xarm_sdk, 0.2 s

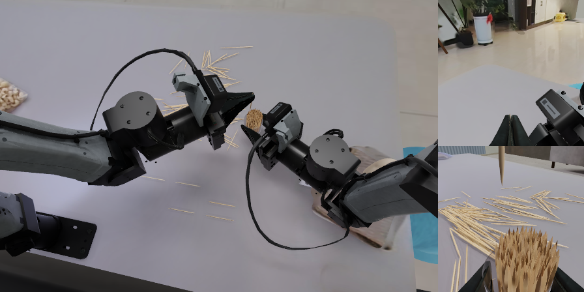R 294 16 39, 56 82 -14, 82 -57 0, 38. L 286 29 151, 61 -79 -5, -79 -61 -2, 2. Camera 47 -9 550, 34 16 -93, 19 -98 -10
right.set_servo_cartesian([294.4, 15.7, 38.6, -179.8, -81.9, 55.3])
right.set_gripper_position(332)
left.set_servo_cartesian([285.9, 28.6, 151.1, -152.7, -86.9, -79.8])
left.set_gripper_position(15)

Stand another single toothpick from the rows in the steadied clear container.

right.set_servo_cartesian([294.3, 13.7, 35.9, -179.8, -80.9, 55.1])
right.set_gripper_position(269)
left.set_servo_cartesian([299.5, 14.7, 147.9, -182.2, -89.4, -50.9])
left.set_gripper_position(11)
